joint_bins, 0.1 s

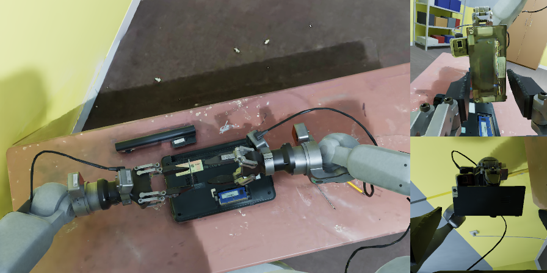R joints -27 37 -63 77 118 -40 -56, 299 -41 198, 0 100 0, -26 0 -96, 100. L joints 42 -45 39 -75 -59 -30 61, 296 3 191, 1 -100 0, -96 0 26, 39. Camera 130 -7 1238, 23 -4 -97, -18 -98 0

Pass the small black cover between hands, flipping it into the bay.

128 128 128 129 129 129 130 255 128 128 128 128 128 128 128 70
